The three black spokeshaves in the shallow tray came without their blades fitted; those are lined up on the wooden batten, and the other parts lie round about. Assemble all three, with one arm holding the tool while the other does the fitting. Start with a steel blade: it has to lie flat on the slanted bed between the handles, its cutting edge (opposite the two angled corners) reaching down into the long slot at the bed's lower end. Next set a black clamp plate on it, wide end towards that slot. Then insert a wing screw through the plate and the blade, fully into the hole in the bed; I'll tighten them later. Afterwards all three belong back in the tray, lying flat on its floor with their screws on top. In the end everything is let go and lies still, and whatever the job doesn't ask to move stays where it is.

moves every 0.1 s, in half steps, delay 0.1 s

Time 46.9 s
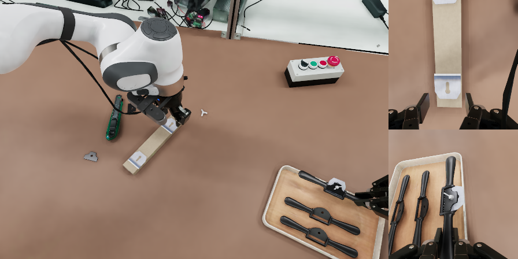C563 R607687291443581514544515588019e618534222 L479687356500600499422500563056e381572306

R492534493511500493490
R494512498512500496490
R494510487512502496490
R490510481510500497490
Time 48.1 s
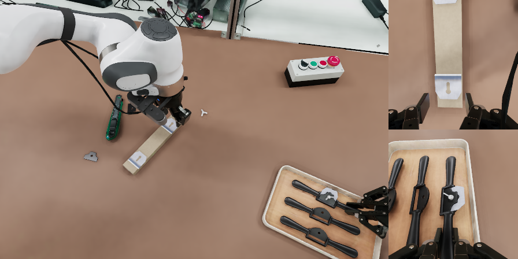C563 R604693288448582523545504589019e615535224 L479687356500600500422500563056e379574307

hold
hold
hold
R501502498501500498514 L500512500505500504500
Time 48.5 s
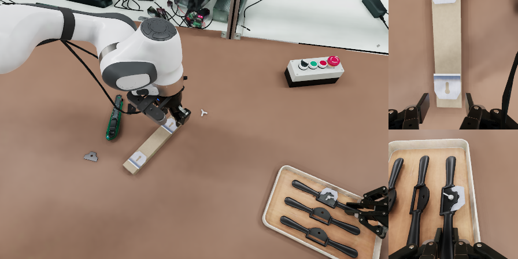C563 R604693288448582523545503589019e615535224 L479687356500600500422500563056e380574307

R501502498501500498512 L499526502507498509500
R501502498500500500512 L502532501508498507500
R501498504 L506528502505500504500
R501482504 L500516506
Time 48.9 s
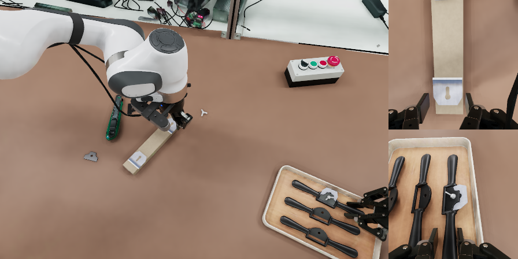C563 R604694287448582523545503589031e615535223 L479692355495600504422494563056e383575307

R502468501 L498512506
R493460483 L503504503
R485466465
R475486444501500498500 L504502501500500500460
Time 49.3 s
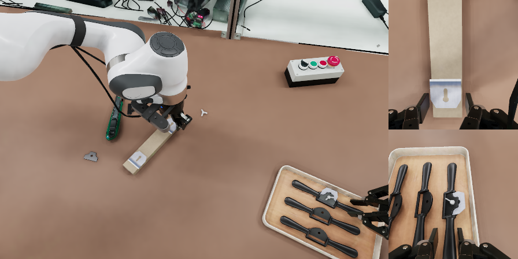C563 R603687285448582524545503589031e619532216 L479693356495600504422494563056e383576307

R471496440 L502502501500500500460
R469500438503500499500 L501502503500500500460
R469500440 L499502502500500500460
R484498467 L500502500500500500460
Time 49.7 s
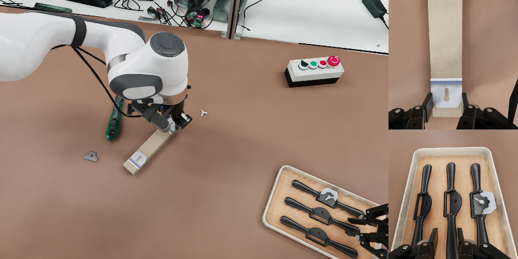C563 R597687272448582524545502589031e622530208 L479693356495600504422494562044e383576307

R486498469503500499500 L500502500500500500460
R485498471
R478498460
R489498479
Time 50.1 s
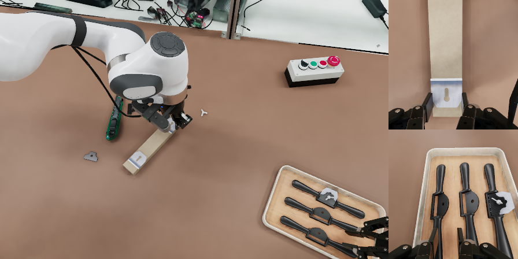C563 R593687265448582525545501589031e623529205 L479693356495600504422494562044e383576307

R496508494
R498518495
R496522492
R495516496
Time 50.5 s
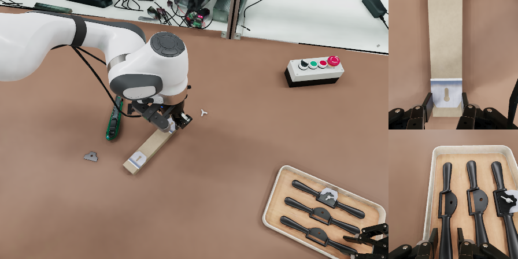C563 R593690263448582525545501589031e621529206 L479693356495600504422494562044e383576307

R496512501
R497514501
R499516502
R499508502
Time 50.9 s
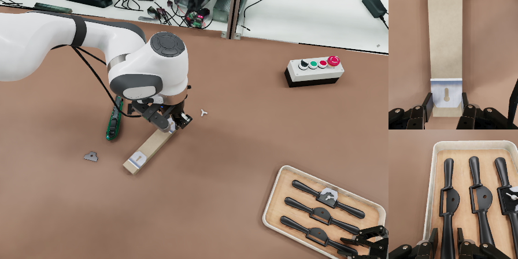C563 R592693263448582525545501589031e619530210 L479693356495600504422494562044e383576307

R499504502
hold
R499502502502500501469
R500502500502498501469
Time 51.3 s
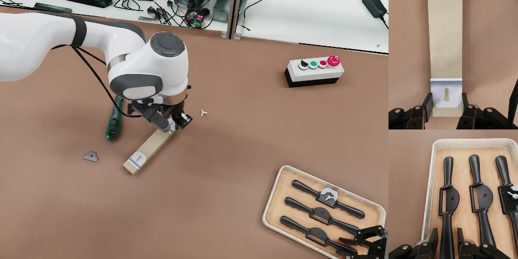C563 R592693263448582525545501589028e618530212 L479693356495600504422494562044e383576307

R500502500502500501473
R502500501500500500481
R500500500500500500481
R502500501500500500481
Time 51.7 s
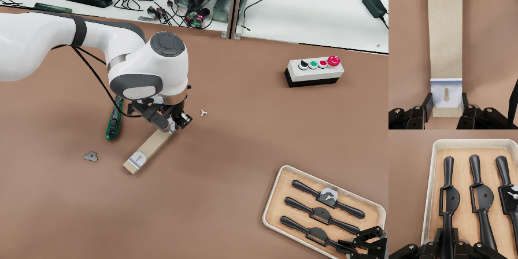C563 R592693263448582525544500590019e618530211 L479693356495600504422494562044e383576307

R500500500
R500500500
R500484500
R500468500
R490444505
R480434508
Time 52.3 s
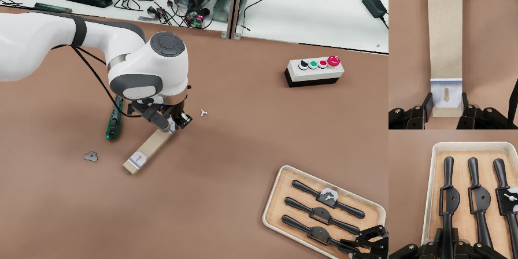C563 R592688264448582526545500589019e621529206 L479693356495600504422494562044e383576307

R451458523
R429484536
R406504549
R398504559
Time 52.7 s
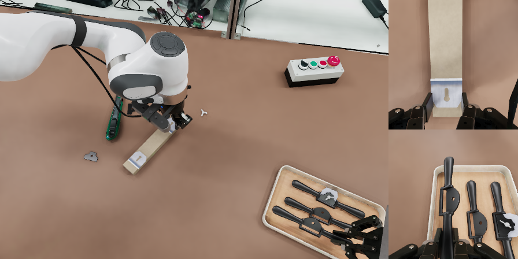C563 R580683271448582525544501590019e621529202 L479693356495600504422494562044e383576307

R395496562
R400500559
R399500557 L500492500
R398500559 L500484500
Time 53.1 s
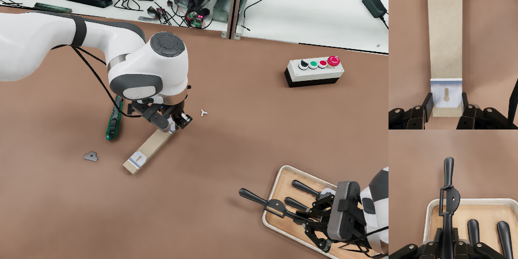C563 R558683283448582525544501590019e606532212 L479693356495600504422494562044e383575307

R398498559 L506462494503498499490
R400500559 L510442484505498498490
R406500553 L531452456513496492490
R411498551 L548474432519492488490
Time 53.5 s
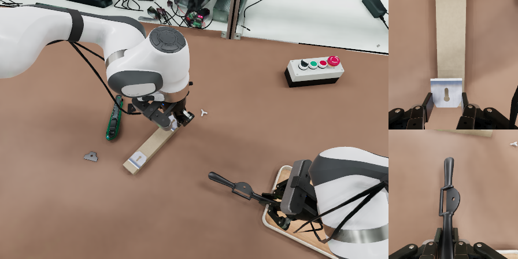C563 R538683295448582525544501590019e595538218 L482685353498600508421493561044e384571304

R441512534 L569498408528490480490
R465530521 L577498405533488478490
R489550507 L580500401534488476490
R490552505 L580504403532488477490
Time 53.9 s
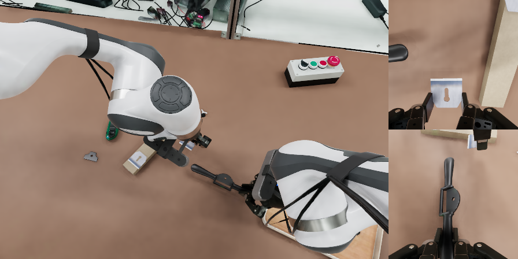C563 R530689299449582525544501590019e587544223 L499685333512595529416494553044e391564296

R495536502 L580514408532488476490
R496518501e495512513 L579516410533488474490
R495500502 L566516424527492478490
R497502501 L552514444521494484490
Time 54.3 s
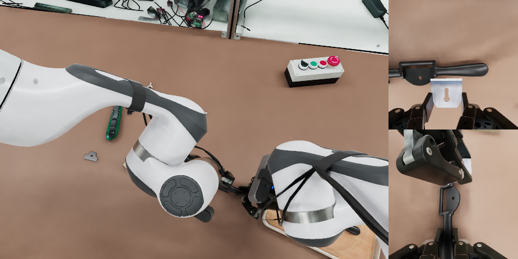C563 R530695299448582525544501590019e584547227 L515689313524584549411498546044e404562288

L527510478510496491490
R494502498 L510504495504498495490
R497502497 L501494504
R497502497 L501492503
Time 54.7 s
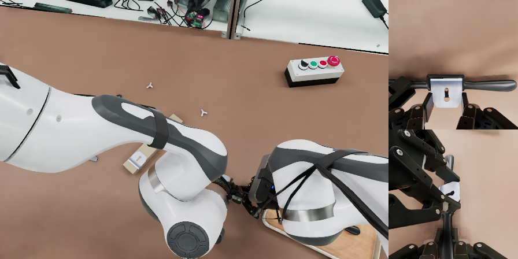C563 R530695300448582525545501590019e584547227 L518691310526580553411500545044e409564285

R497500497 L501494498
R497500497 L500494500
R497500497 L497494501
L498496499
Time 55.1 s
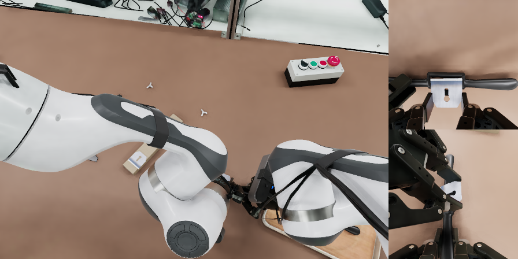C563 R529695300448582525544501590019e584547227 L519690310527580553411500545044e409564285

hold
hold
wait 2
L503502503501498504490
L505504504502496507490
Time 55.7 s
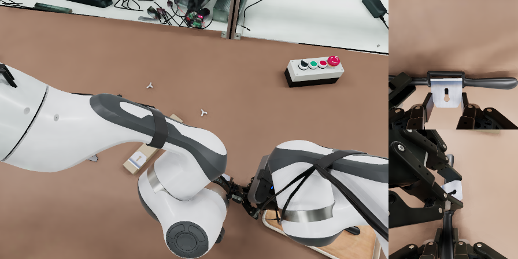C563 R529695299448582525544501590019e584547227 L518690310526580554410499544044e410564284

L506508502501496509490
L504512499
L503512503
L502514505
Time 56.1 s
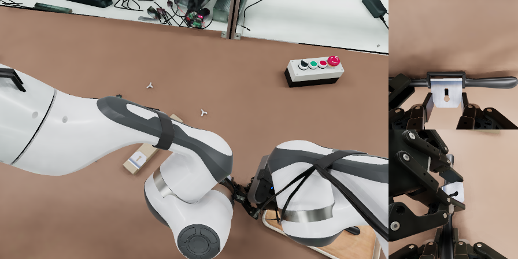C563 R529695299448582525544501590019e584547227 L519691311522581555410496542044e411566284

L504510501
L502506501
hold
hold
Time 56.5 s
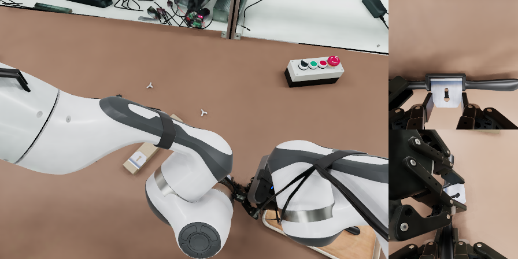C563 R529695299448582525544501590019e584547227 L519692311522581555410496543044e411567285

hold
hold
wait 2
L501500498500500500514
L501500498500500500509
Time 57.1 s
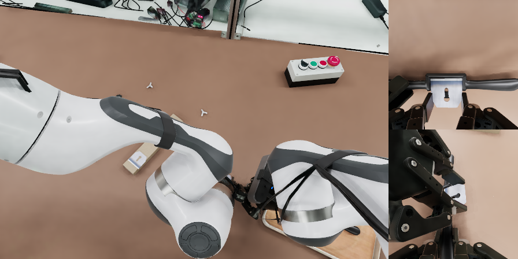C563 R529695299448582525544501590019e584547227 L519692311522581555410496543044e412567285

L500500500500500500509
hold
L498484495
L497470486
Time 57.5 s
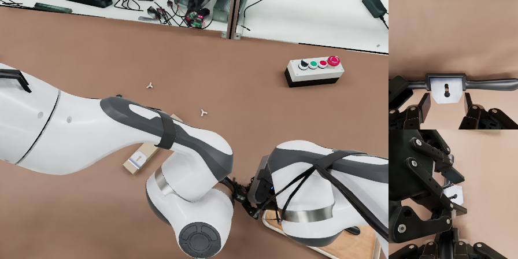C563 R529695299448582525544501590019e584547227 L519692311522581555410496543053e411565284

L481460493494488494500
L468462507490474486500
L443480539479446469500
L431492556471426458500
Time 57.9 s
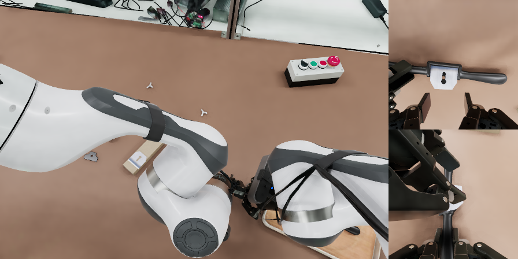C563 R529695299448582525544501590019e584547227 L514685313520582553403510521053e405560284

L418498568466414452500
L418492568465408451500
L419488566468404454500
L419488566469402457500e449472501
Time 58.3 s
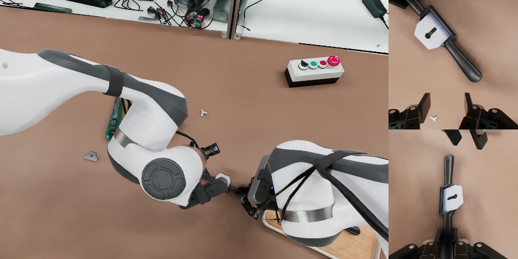C563 R529695299448582525544501590019e584547227 L497684328517588544422540451053e393556288

L419492566471400458500e454476498
L419494566470400459500
L419498566471400464500
L418500568470398466500
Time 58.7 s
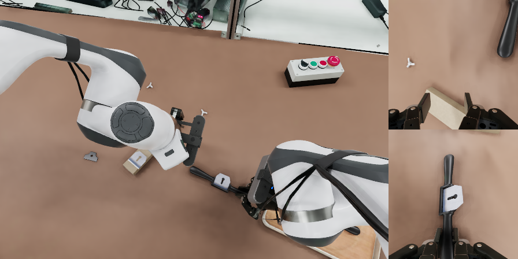C563 R529695299448582525545501590019e584547227 L480683343514592536493537407053e384552290

L419502566474396467500
L419502566475396470500
L420502567475396474500
L422504570475394476500
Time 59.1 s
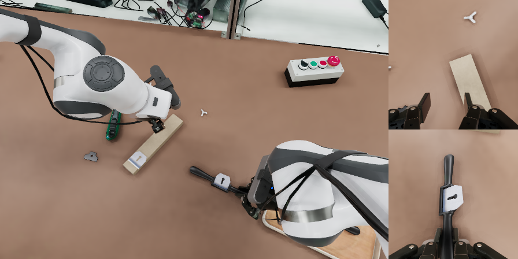C563 R529695299448582525545501590019e584547227 L463683358511596527569512428053e376552292

L427506565476394479500
L432510558477394481500
L453512541478392484500e511506504
L472512526479390486500e523506500
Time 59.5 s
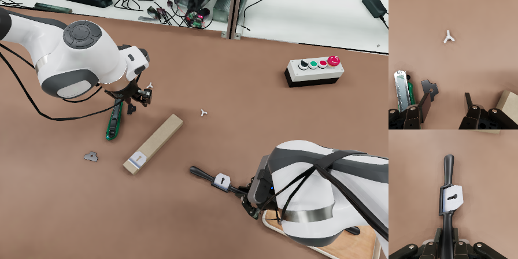C563 R529695299448582525545501590019e584547227 L448685371508598517600492502053e373553294

L494514504481392489479
L498516499481390493479
L498518499482390496482
L503520499482390498491
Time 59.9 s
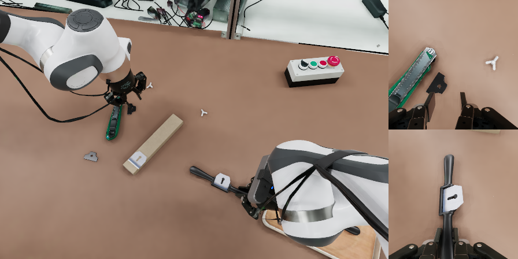C563 R529695299448582525545501590019e584547227 L447688372504600508565491576032e378554294

L503514497485396499500
L498512499487402502500
L498510499492432504500
L501508498494458504500e525506496
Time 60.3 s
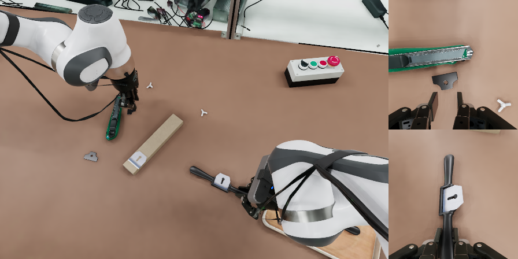C563 R529695299448582525545501590019e584547227 L447690372501600501502499600031e384556294

L501504498497480501500
hold
hold
hold
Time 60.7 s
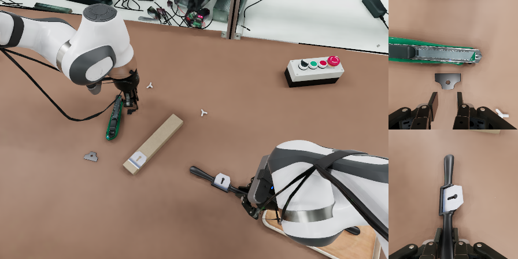C563 R529695299448582525545501590019e584547227 L447690372501600500493500600031e386557294

hold
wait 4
L500512500
L502520501
L504524501
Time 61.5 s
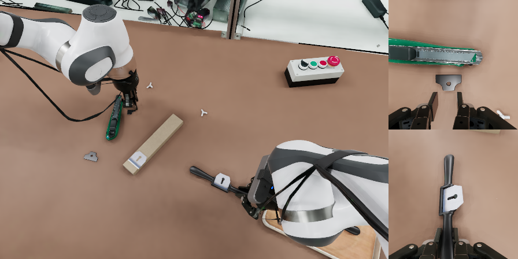C563 R529695299448582525544501590019e584547227 L447692371500600500494501600031e386557294

L503516503
L501510504
L501512504
L501516503
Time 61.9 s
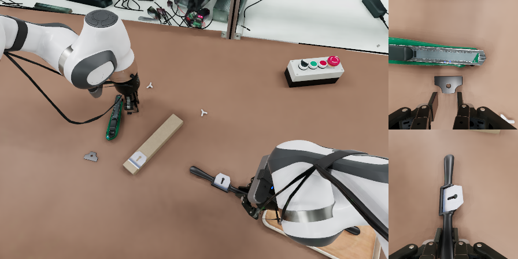C563 R529695299448582525544501590019e584547227 L447694371501600500494501600031e386559295

L503514503
L503508503
L501506504
L501508503
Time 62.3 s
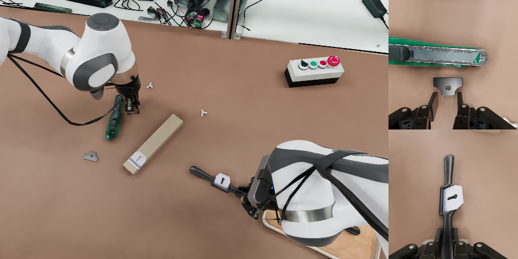C563 R529695299448582525544501590019e584547227 L448696371501600500494500600031e387560296

L501506503
L501504503
L501504503500498500468
L501502503500498500468
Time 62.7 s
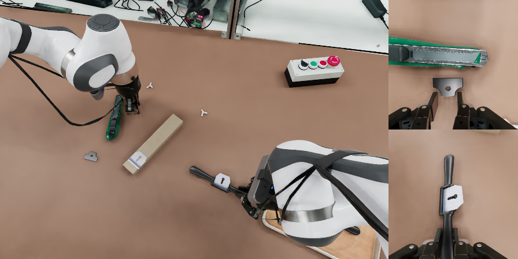C563 R529695299448582525544501590019e584547227 L447697372501600500493500600028e387560296

L502502501500500500472
L501504498500500500478
L500504500500500500478
L500504500500500500478
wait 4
L500488500
L500472500
L498448499500510500490
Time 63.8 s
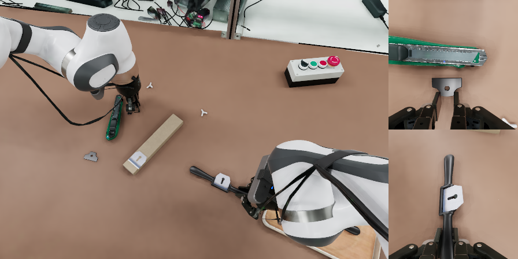C563 R529695299448582525544501590019e584547227 L448695372501600500493500600022e386559295

L497436497500522500490
L497460497505554498490
L499488497510582497490
L500504500511598498490
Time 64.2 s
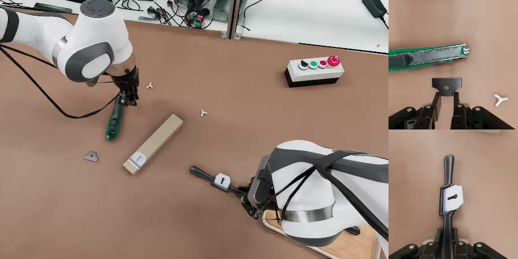C563 R529695299448582525544501590019e584547227 L448687372501600504532496595022e383555293

L497498501513606500490
L499494504516610504490
L498498499518610504490
L505496493519610507490
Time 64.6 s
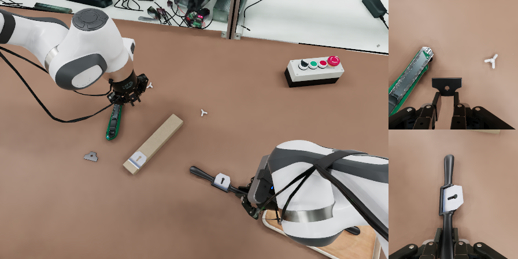C563 R529695299448582525544501590019e584547227 L448688372505599512591490540022e378554294

L510492489518608509490
L534488470519608513490e500486487
L552486451522608516490e511484481
L573484433523608519490
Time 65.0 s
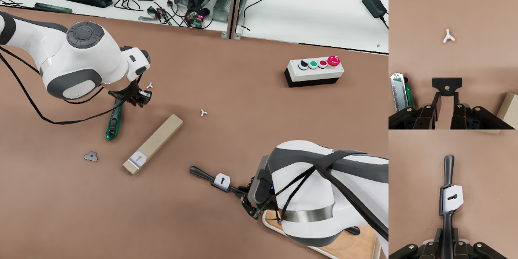C563 R529695299448582525544501590019e584547227 L455686366509598520591500459022e376553293

L574482431525606520490
L573484435524606521490
L576486432525604524490
L576488430528602529490
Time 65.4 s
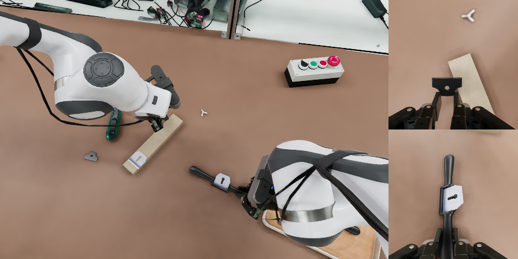C563 R529695299448582525544501590019e584547227 L471684351514595529532523408022e382551289

L576490432530602530490
L578492432529602532490
L576492436530600534490
L578496437531600537490e547508483
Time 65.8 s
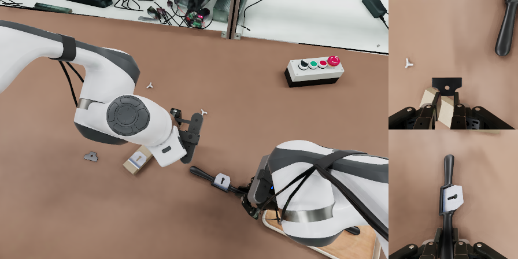C563 R529695299448582525544501590019e584547227 L488682336517591537453541421022e389551286

L581498434533598539490
L579502435534596542490
L578504437534596542490
L578506437533594544490
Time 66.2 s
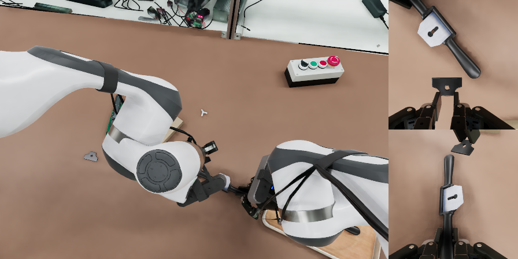C563 R529695299448582525544501590019e584547227 L505683321521587546405529487022e400554282

L577504439534590546490
L565506451529568538490
L548510462520548526490
L520516492510526514490
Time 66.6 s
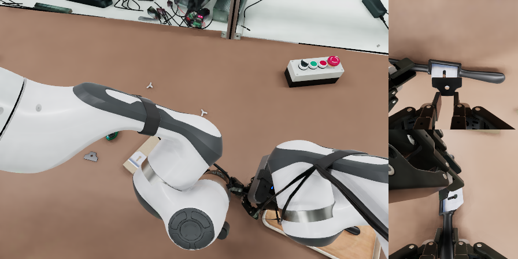C563 R529695299448582525544501590019e584547227 L518685309523583551409499541022e408559280

L505522504503508503490
L502514505
L504504499
L504496501
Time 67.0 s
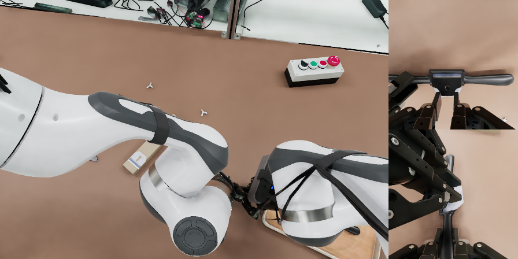C563 R529695299448582525544501590019e584547227 L519688309523583551411498545022e410562281

L501496504
L499496504
L499496502
L499496502
L499496502
hold
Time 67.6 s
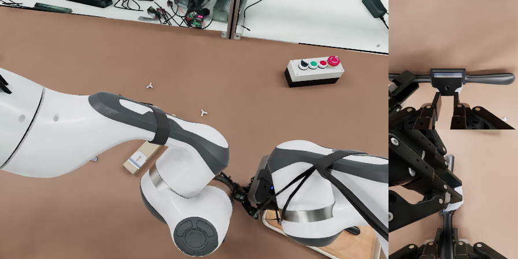C563 R529695299448582525544501590019e584547227 L519688309523582552410498544022e410562281

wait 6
L502504501
L501506503497500501490
L503510503
L503512503
L504514501
